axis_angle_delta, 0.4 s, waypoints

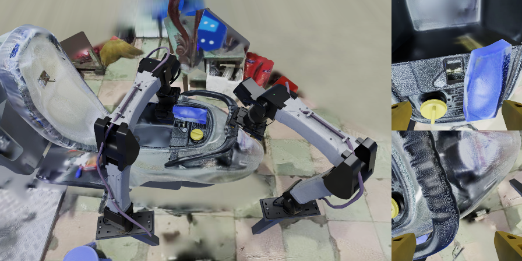R 246 -152 848, 22 14 -97, -49 -84 -23, 67. L 370 101 833, 8 -10 -99, 95 -29 10, 80. Camera -162 44 1563, 51 -3 -86, -10 -99 -2

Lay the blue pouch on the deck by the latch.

done
